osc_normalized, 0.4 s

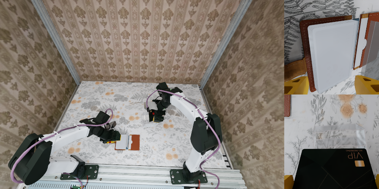R 323 -113 136, 6 38 -92, 99 7 9, 84. L 174 126 46, -1 -54 -84, 2 -84 54, 48. Camera -116 -40 837, 65 1 -76, 3 -100 1

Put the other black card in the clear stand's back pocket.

[0.112, -0.090, -0.010, -0.171, -0.005, 0.040, -0.77, 0.000, 0.000, 0.002, 0.002, 0.005, -0.001, -0.03]
